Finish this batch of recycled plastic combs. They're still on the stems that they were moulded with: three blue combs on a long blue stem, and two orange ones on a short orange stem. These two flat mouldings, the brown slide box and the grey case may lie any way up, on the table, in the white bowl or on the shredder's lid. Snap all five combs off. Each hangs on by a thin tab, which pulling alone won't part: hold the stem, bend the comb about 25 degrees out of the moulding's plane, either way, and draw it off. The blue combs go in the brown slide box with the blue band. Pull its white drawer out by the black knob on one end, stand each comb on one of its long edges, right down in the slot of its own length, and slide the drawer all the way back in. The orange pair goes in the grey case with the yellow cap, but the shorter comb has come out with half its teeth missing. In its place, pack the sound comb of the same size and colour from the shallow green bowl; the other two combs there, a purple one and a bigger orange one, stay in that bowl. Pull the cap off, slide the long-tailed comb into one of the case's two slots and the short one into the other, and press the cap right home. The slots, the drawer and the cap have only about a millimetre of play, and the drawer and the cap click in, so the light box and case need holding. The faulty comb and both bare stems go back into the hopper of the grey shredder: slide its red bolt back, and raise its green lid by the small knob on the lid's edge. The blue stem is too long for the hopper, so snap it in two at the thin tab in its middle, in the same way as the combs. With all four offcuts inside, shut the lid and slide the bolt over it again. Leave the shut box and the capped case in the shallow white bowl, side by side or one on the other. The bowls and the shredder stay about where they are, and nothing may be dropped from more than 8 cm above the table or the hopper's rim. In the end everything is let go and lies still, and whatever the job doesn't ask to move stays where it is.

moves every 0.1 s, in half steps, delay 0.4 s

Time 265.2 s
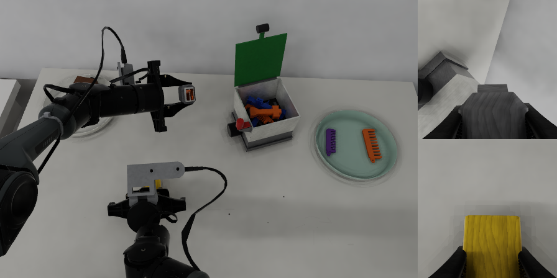C560 R469663312495575565600502505034 L486641361577544546491435576039

R501406482468526554490 L375544426481466509490
R497414478468522554490 L382548420481468509490
R488418473464520557490 L397548405480470507490
R482418471462518559490 L407548392480470505490
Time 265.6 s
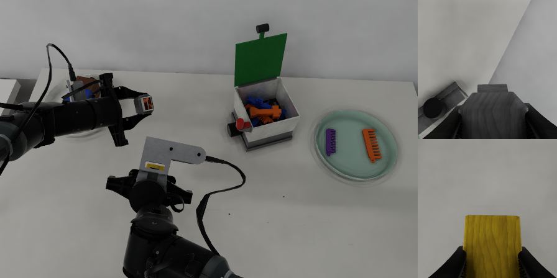C560 R471646311489582557596524485034 L463642353564552557480440577039

R476420468460516559490 L448544377482482501490
R470422464460516561490 L483542369484494497490
R464428464458514559490 L532534380487512493490
R460432467458512559490 L567528391489526487490
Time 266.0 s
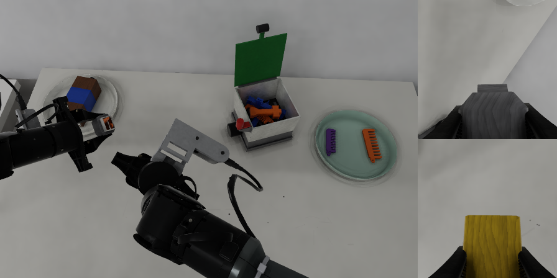C560 R472634307475587543583542464034 L443644340549559564469443576039

R456436467456512559490 L580522413491532483490
R452436469454512561490 L583520424491534483490
R448440473452512559490 L566524444489526485490
R448444477450514559490 L547528457487520487490
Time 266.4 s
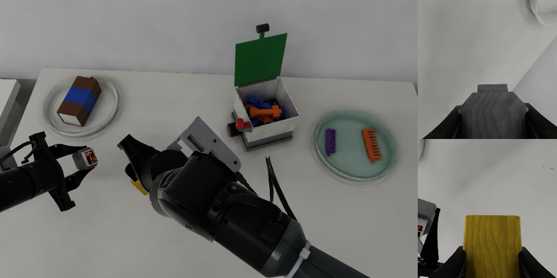C560 R471625301456586526566551444034 L440644322546561565467444576039

R451450485454514555490 L530532470485512491490
R453456491459514549490 L522534474483508491490
R458462499469512542490 L519536477483506491490
R462466504474512536490 L515538477483506491490
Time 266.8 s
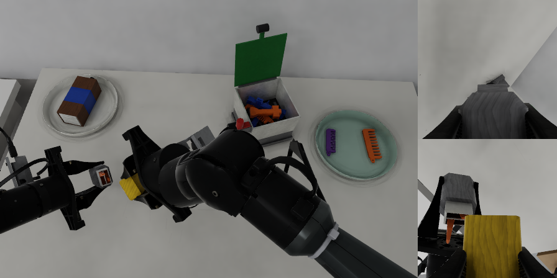C560 R467619296438578510549548427034 L450641313557556560475443578039

R468472508482510529490 L515538477484506493490
R473476510487508523490 L515538479484506493490
R475480510491506521490 L511534483486504493490
R475480510493506520490 L507524487490504495490
